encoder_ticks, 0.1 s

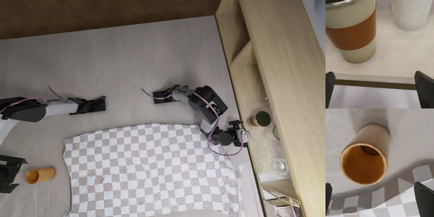R joints -33 109 108 -77 20 73, 317 -485 143, -1 -39 -92, -95 29 -11, 86. L joints 34 121 45 72 -64 1, 263 609 36, -13 99 -3, 99 12 -9, 84. Camera 284 163 907, -22 3 -97, 13 99 0
1674,3289,3276,1176,2271,2883,86,2433,3427,2557,2868,1325,2065,84

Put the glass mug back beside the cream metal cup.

1682,3263,3268,1179,2292,2880,87,2487,3331,2436,2917,1435,2047,85
